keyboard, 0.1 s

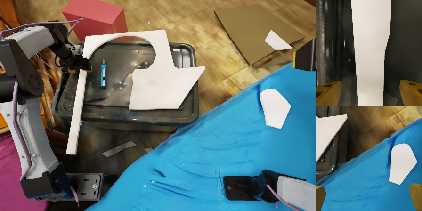R 365 245 220, -2 88 47, 100 2 1, 94. L -393 572 455, -2 99 13, 99 1 11, 66. Camera 1059, 0 91 41, 100 0 0

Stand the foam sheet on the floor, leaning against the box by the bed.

L> f3
